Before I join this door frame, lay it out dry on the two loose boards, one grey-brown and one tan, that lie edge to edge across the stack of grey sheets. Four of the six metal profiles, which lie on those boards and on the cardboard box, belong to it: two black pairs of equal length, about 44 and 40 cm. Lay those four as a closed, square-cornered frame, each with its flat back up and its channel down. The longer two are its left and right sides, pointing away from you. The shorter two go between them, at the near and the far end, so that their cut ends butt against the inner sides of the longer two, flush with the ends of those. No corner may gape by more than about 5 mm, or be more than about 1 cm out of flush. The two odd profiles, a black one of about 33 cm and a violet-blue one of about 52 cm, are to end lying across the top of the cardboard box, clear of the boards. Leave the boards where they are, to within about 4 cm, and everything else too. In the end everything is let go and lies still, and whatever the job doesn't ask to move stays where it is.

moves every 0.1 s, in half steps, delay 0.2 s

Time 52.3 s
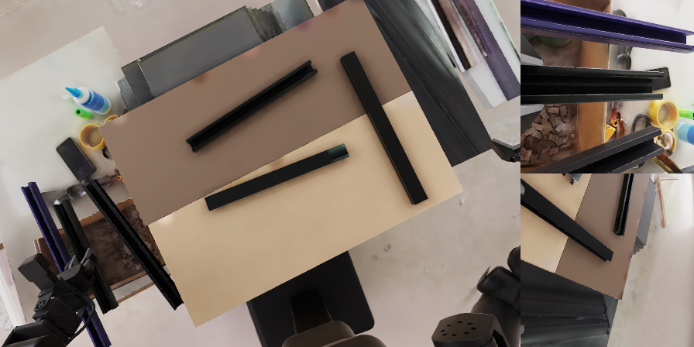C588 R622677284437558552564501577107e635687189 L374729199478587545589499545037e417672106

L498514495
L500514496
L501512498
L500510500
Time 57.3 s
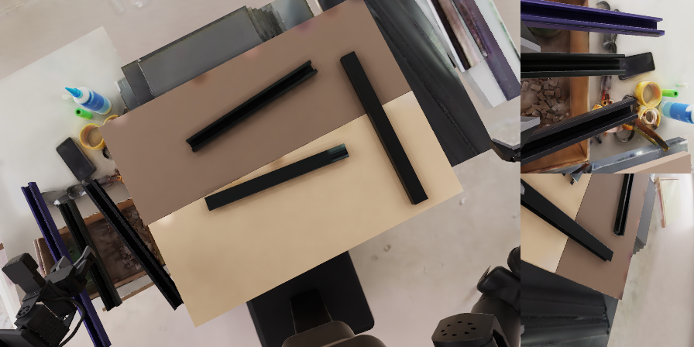C588 R622677284437558552564501577107e635687189 L383713206487587548594495535062e410659107

L600502572508538493500e495520543
L607496571508540493500e495518547
L613490568506542494500e494514554
L616486562505544496500e494510558
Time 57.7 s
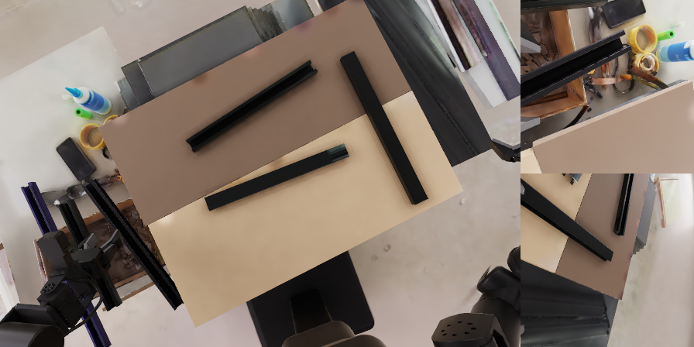C588 R622677284437558552564501577107e635687189 L402715219505585553599489509062e409663115

L613480556505546498500e493504560
L609478547504546500500e493498560
L602476539502544501500e493492560
L591476529501540503500e494488558
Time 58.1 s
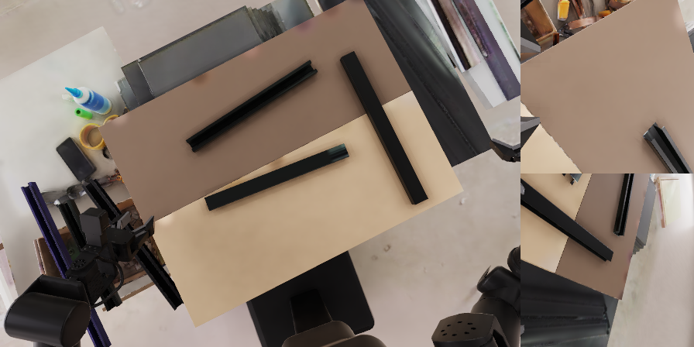C588 R622677284437558552564501577107e635687189 L425713229523584550597486478062e408664126

L579476522500536504500e495486552
L568480514499534506500e495484547
L553482510499530506500e496484541
L540484506499522506500e496484532
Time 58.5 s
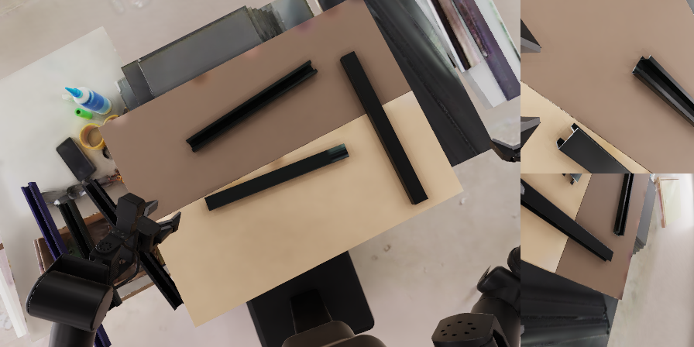C588 R622677284437558552564501577107e635687189 L442710233534585540586488451062e407662136

L529488502499516506500e498488524
L518492501500510504500e499492515
L508496502e499496506
hold
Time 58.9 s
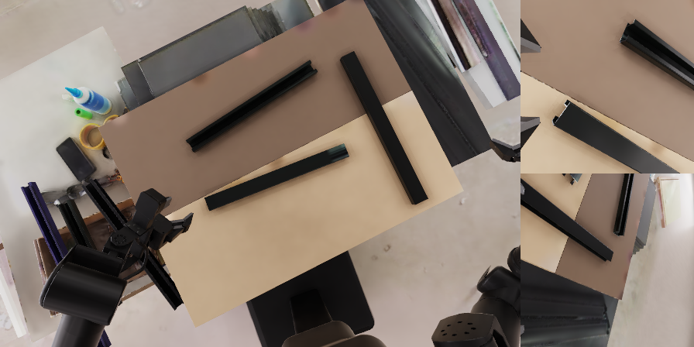C588 R622677284437558552564501577107e635687189 L447708233535586536582490443062e407660141

hold
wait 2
L513500509501504498500e503504511
L550504529503512495500e511514538
L600508554505522491500e526522575
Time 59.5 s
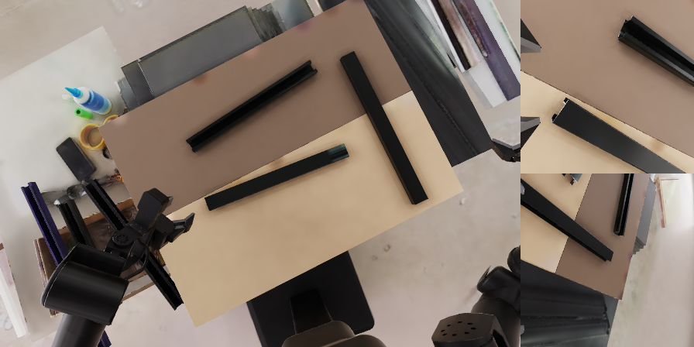C588 R622677284437558552564501577107e635687189 L449708234536586536580490441062e408661146

L648508570505534491500e540522608
L679504573506544494500e554512631
L691498564508550502500e567496638
L681498547509550509500e575480631
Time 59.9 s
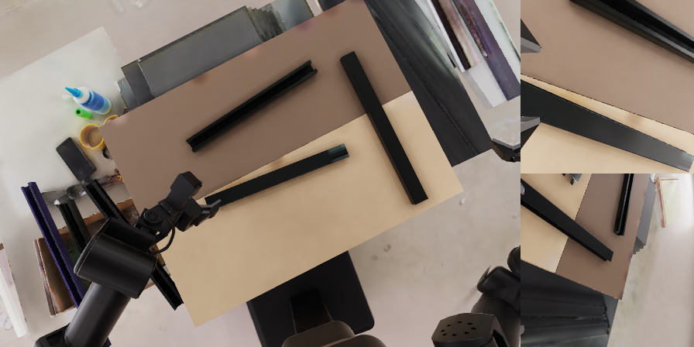C588 R622677284437558552564501577107e635687189 L474710246547583530566489426062e415663160

L657498532510548515500e573470614
L619500519508538515500e563468586
L570500508505524512500e541474554
L527500505503510506500e518488521
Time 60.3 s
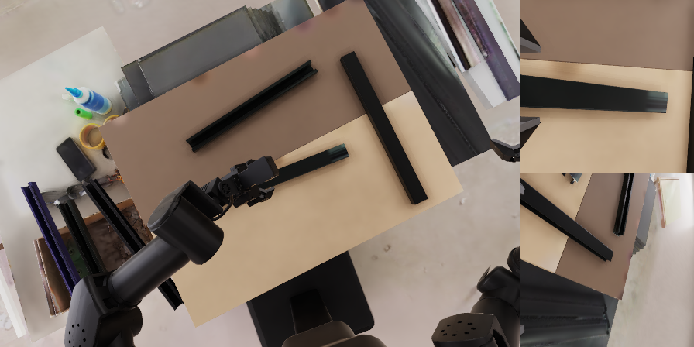C588 R622677284437558552564501577107e635687189 L505711253548586519540498408062e426660181

L503500504
hold
hold
hold
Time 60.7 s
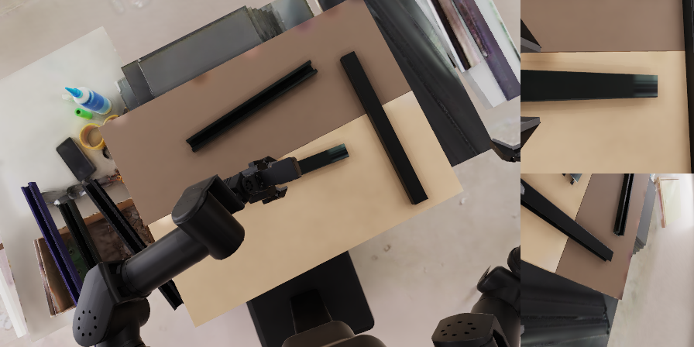C588 R622677284437558552564501577107e635687189 L509711253546587518536500407062e430658186

L500508500500500500505
L500516500500500500505
L501522498
L498522499
L498518499
L498516499
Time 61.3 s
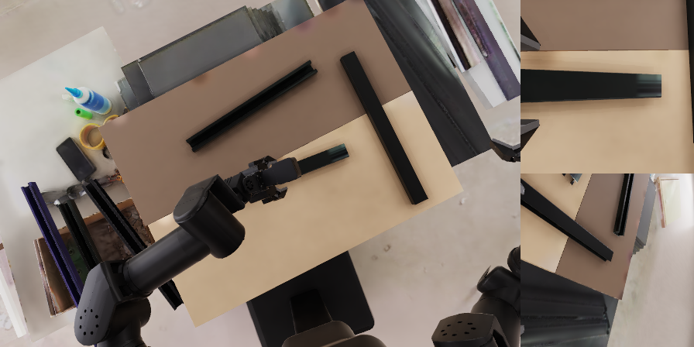C588 R622677284437558552564501577107e635687189 L509714253547587518536500407066e431659185

L498516499
L498514499
L497512501
L499512502
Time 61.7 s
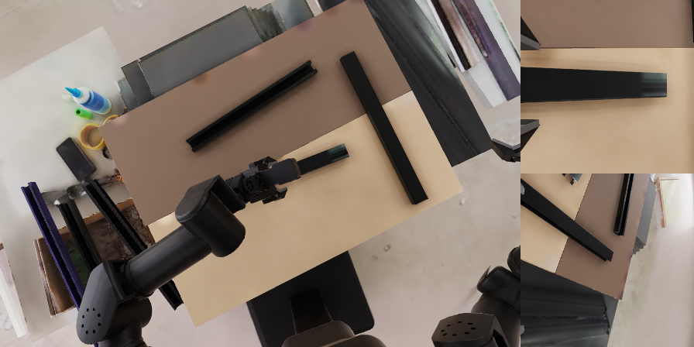C588 R622677284437558552564501577107e635687189 L509716253546587518536500407066e431660185

L498512499
L498512499
L500512500
L497512501
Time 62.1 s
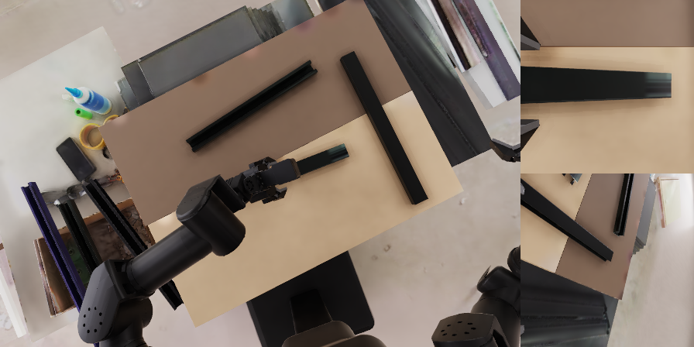C588 R622677284437558552564501577107e635687189 L509718253547587518536500407066e431661184

L498512499
L500512500
L500512500
L497510501
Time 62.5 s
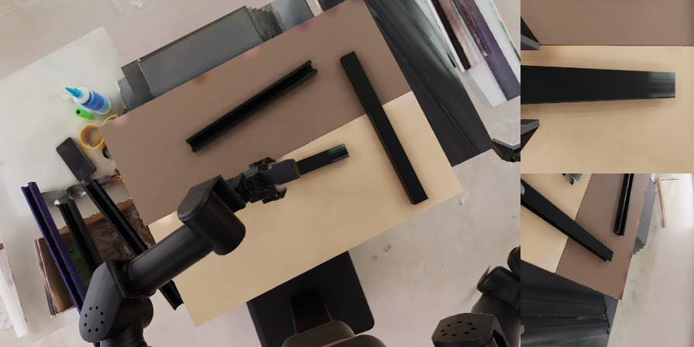C588 R622677284437558552564501577107e635687189 L509720253546587518536500407066e431662184

L500506500
hold
hold
hold
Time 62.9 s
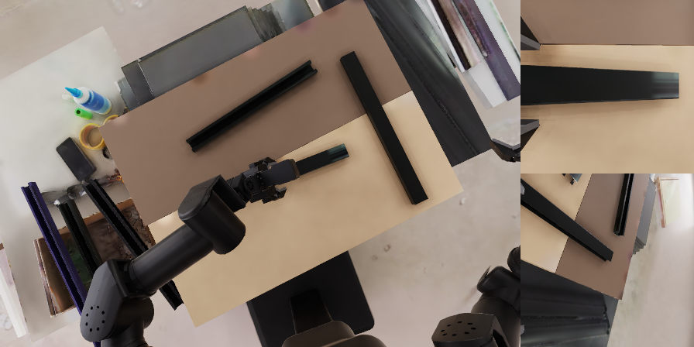C588 R622677284437558552564501577107e635687189 L509721253546587518536500407066e431662184

L500502500500498500460
L500502500500498500460
L500500500498500499460
L500500500500500500464
L500500500500500500464
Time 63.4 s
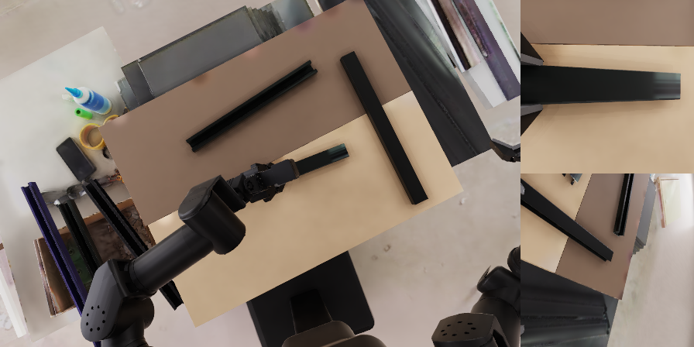C588 R622677284437558552564501577107e635687189 L509722253546587518536500407037e431663184

L500500500500500500464
L500488500
L500476500
L502466501
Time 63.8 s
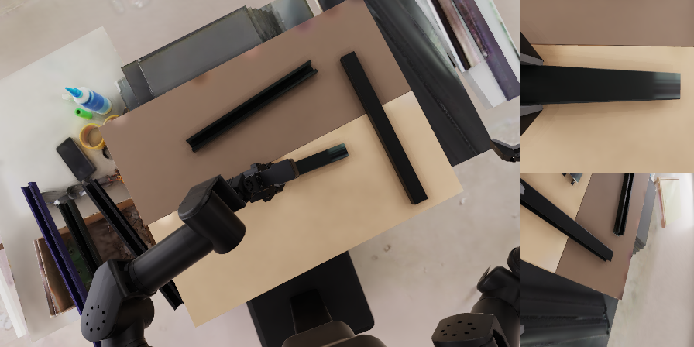C588 R622677284437558552564501577107e635687189 L508722253546587518537500407037e431662184

L501464503
L501464503
L501466503
L501464503
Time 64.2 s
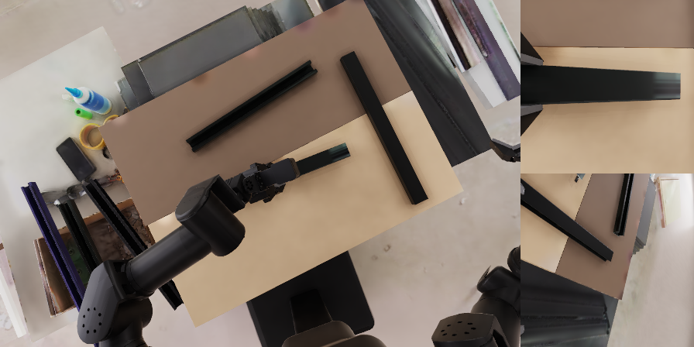C588 R622677284437558552564501577107e635687189 L508716253546587518537499407037e431660185

L502466501
L501464503
L501466503
L501476503
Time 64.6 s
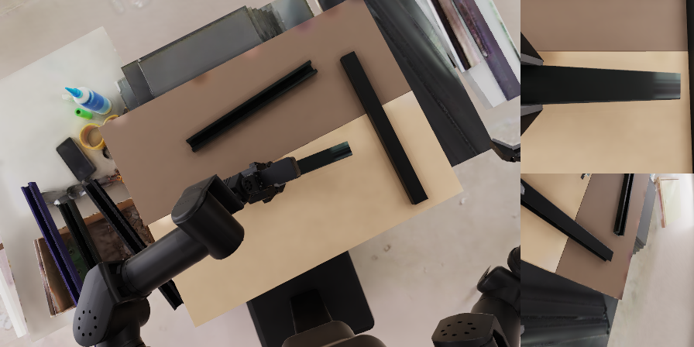C588 R622677284437558552564501577107e635687189 L508710253546587518537499407037e430658186

L502490501
hold
hold
hold
